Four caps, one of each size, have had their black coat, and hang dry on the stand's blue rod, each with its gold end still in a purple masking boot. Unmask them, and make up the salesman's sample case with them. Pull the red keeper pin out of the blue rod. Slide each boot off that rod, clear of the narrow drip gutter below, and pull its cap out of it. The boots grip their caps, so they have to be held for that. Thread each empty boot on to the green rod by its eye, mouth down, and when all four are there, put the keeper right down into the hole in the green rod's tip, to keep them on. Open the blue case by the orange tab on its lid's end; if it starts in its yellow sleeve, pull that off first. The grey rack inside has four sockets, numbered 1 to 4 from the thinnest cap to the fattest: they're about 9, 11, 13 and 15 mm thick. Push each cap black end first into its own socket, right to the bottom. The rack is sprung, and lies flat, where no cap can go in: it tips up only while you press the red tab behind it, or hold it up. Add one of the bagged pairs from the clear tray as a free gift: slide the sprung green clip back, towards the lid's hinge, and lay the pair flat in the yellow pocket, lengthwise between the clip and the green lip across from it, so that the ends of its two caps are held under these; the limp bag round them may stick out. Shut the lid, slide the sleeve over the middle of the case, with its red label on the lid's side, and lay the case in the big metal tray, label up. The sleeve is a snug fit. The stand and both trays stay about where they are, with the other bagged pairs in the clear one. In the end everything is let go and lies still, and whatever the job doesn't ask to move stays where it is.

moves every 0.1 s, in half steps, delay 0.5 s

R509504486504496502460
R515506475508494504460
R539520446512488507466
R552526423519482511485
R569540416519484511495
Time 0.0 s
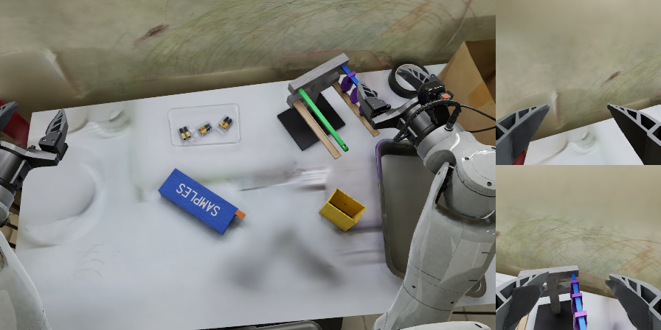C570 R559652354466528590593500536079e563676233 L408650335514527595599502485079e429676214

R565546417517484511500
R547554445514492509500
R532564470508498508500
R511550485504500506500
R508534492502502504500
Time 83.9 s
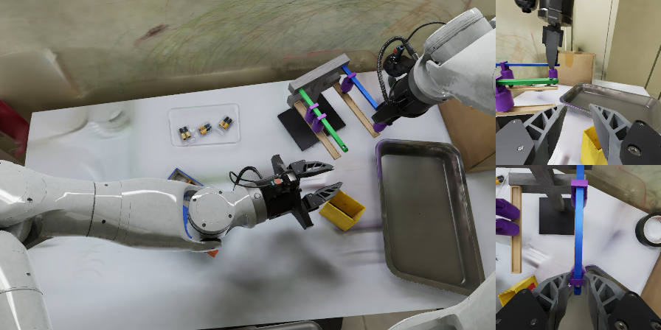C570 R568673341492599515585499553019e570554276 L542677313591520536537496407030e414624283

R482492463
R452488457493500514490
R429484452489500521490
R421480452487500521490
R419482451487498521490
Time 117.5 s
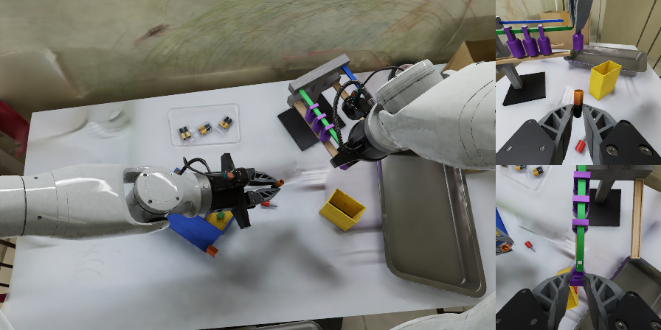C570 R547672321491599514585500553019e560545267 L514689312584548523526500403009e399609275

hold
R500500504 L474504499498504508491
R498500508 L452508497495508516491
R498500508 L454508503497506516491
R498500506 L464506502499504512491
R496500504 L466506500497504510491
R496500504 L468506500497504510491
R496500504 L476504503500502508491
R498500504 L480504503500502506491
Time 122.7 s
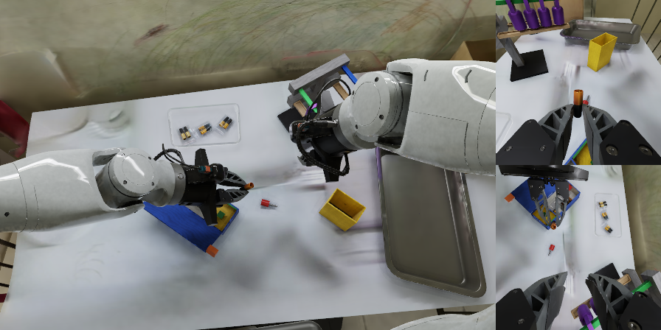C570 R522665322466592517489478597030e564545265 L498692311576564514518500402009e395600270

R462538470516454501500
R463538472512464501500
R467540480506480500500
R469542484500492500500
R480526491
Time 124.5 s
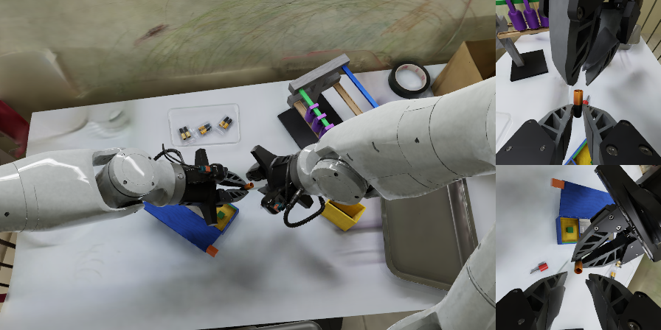C570 R502684312452586515432452556030e557555282 L498692311576564514518500402009e395600270

R500500500500500500483
R500500498500500500490
R502500498500500500490
R502500500500500500490
hold
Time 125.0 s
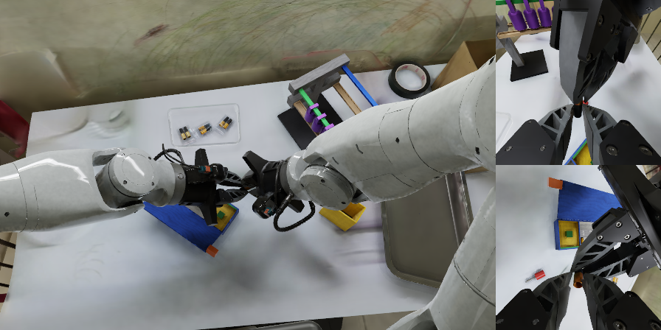C570 R499688311452586515432452556014e554558285 L498692311576564514518500402009e395600270

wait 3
L500500502500500500521
L500500500500500500521
L500500500500500500517
hold
L486488499
L472478496
L448470497502510504470
L432466496502518506470
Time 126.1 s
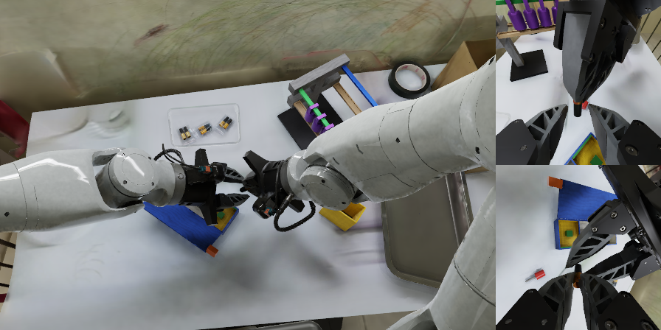C570 R499688311452586515432452556010e554558285 L498692311576564514518500402028e395600270

L425488514505534510483
L427514522507550514500
R492504502500494502490 L426528528507556518500
R486506503498486502490 L428528528507556518500
R471514512498470502490 L429530524507554518500
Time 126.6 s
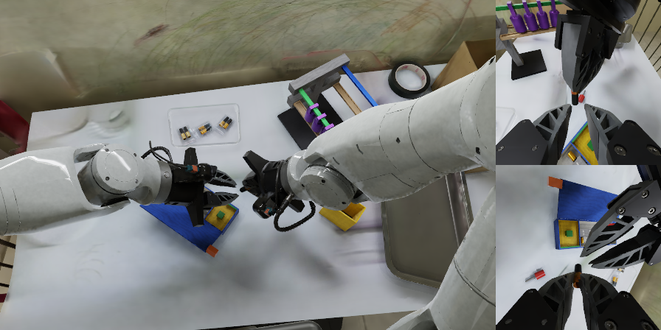C570 R499688311452586515432452556010e554558285 L491687309575565509512500401008e392597267

R459518518498456502490 L431530524507554518500
R453524521498450504490 L431530524507556516500
R449526523500448504490 L433530524507556516500
R447526523498448504490 L449534517505540512500
R445526523498448504490 L467536508504526508500
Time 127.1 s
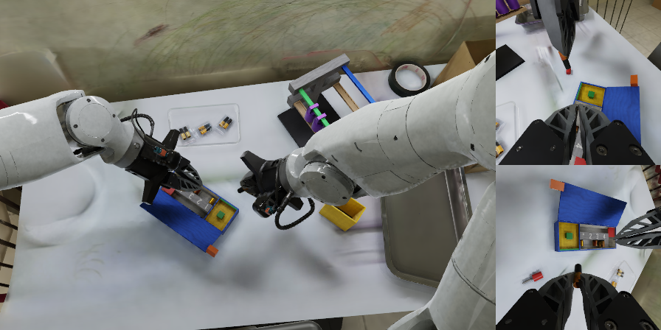C570 R497688311450586510428452551010e553559287 L473691312563575479465504406000e398594272

R449528521500454504490 L480542497500512504500
R451530513498458506490 L490544493
R464534498498474504490 L496530494
R475536489500492502490 L500510496
R487524485
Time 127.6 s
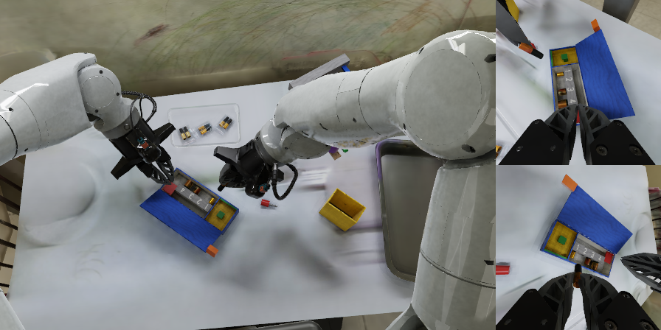C570 R486693316449584484414451514010e546570295 L457698316539583461428501431000e408597281

R492508494
R494500500
R496500500
R496500500
R496500500
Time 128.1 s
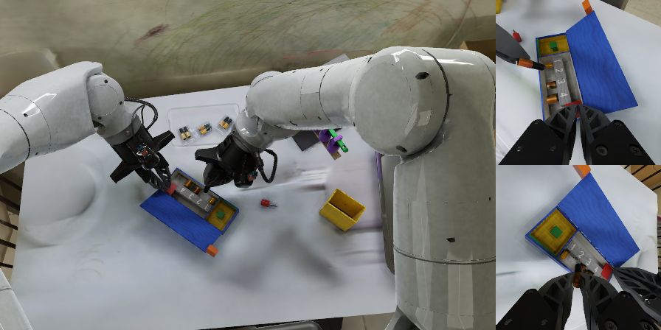C570 R478700316452583471414449494010e540581300 L455704315536584459425500433000e410601282

R496500500
R496500500
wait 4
R496504498 L500514500
R492506496 L500526498
R494506496 L498528496
R498504496 L496522496
R498504498 L496518498
R498504496 L496518498
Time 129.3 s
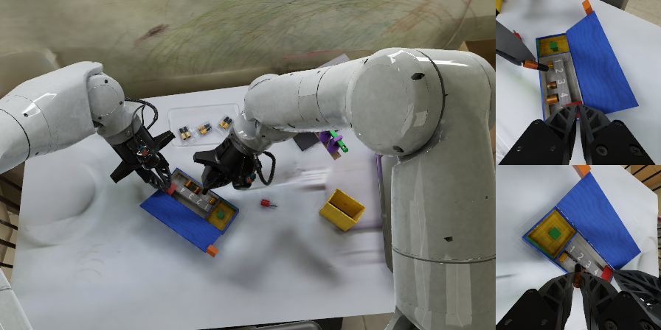C570 R477701316452583471415448494010e539582300 L455705315537584459425500433000e410602283

R500504496 L498512500
L498506500
L498504500
L498504500
L498504500
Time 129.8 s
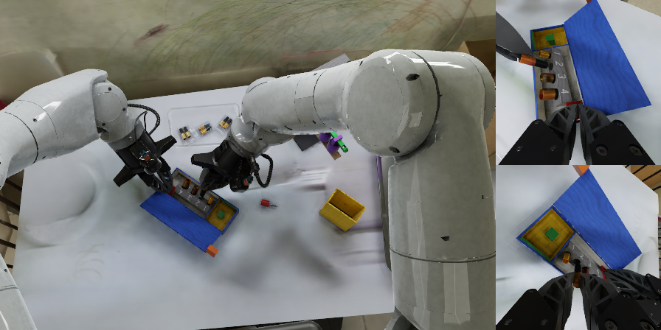C570 R476702315452583471415448494010e538583301 L455710315537584459425500434000e411605283

L498504500
L498504500
L498504500
L498504500
R500500498 L498504500
R500502498 L498504500
R498502498 L498504500
R498502498 L498504500
R498502498 L498504500
R498504496 L498504500
R496504496 L498504500
R496502496 L498504500
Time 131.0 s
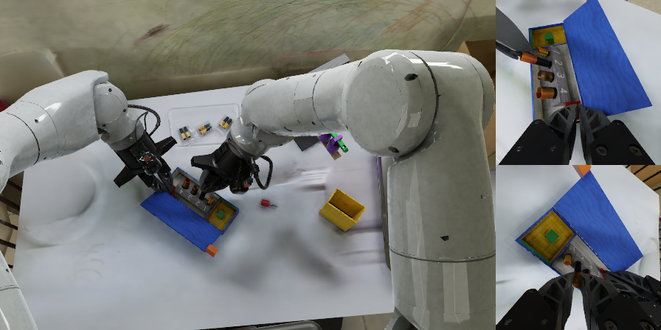C570 R476703314452583471415448494010e538583301 L455710315537584459425500434000e411605283

R496502498 L498504500
R496502498 L498504500
L498504500
L498504500
L498504500
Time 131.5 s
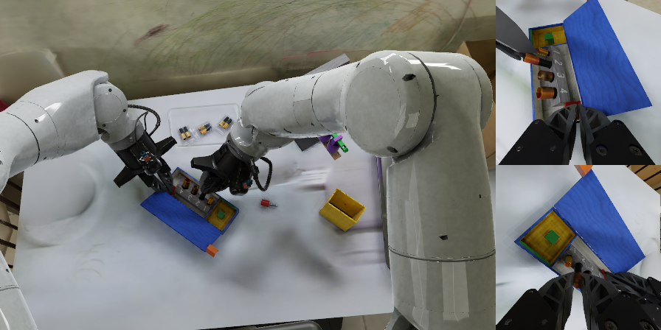C570 R476704314452583471415448494010e538584301 L455710315537584459425500434000e411605283

L498504500
L498504500
L498504500
L498504500
L498504500
R498504498 L498504500
R496508494 L498504500
R494508494 L498504500
R494508494 L498504500
R494508492 L498504500
R494506494 L498504500
R496504496 L498504500
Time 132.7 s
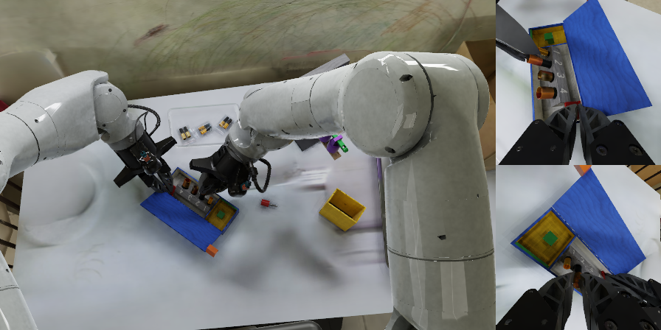C570 R475704313452583471415448494010e538584301 L455710315537584459425500434000e411605283

L498504500
L498504500
L498504500
L498504500
L498504500
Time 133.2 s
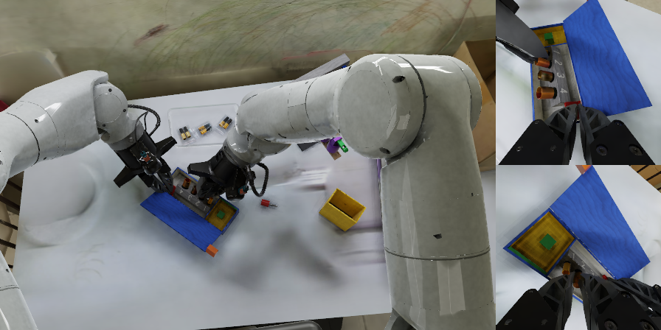C570 R474706312452583471415448494010e537585301 L455710315537584459425500434000e411605283

L498504500
L498504500
R498500498500502500514 L498504500
R498500498500502500507 L498504500
R500500498500500500505 L498504500
L498504500
L498504500
L498504500
L498504500
L498504500
L498504500
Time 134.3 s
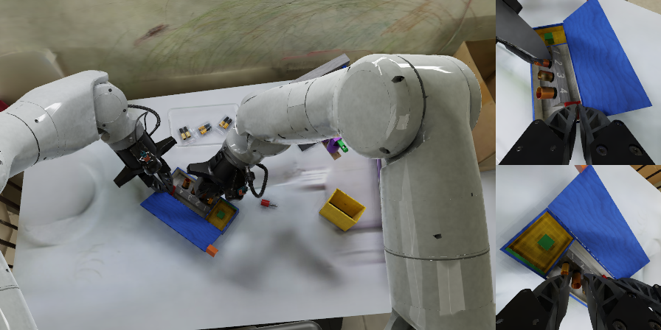C570 R474706312452583471415448495017e537585301 L455710315537584459425500434000e411605283

L498504500
L498504500
R506492504 L498504500
R509484511 L498504500
R513480517 L498504500
R513480517 L498504500
R499488518500500500490 L498504500
R485496517500500500490 L498504500
R475502517500502500495 L498504500
R473504513 L498504500
R482506507 L498504500
